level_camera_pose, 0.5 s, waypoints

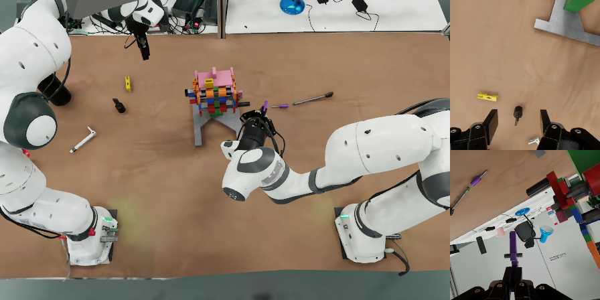R 129 857 512, 30 27 91, -86 -34 38, 9. L -302 824 745, -9 100 -2, 36 1 -93, 51. Camera 1172, 0 92 39, 100 0 0
R532714378530527591414466538009 L424706436491600498536501407051

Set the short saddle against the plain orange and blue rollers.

R499709369498506600400490499000 L408723451498599485578492438052
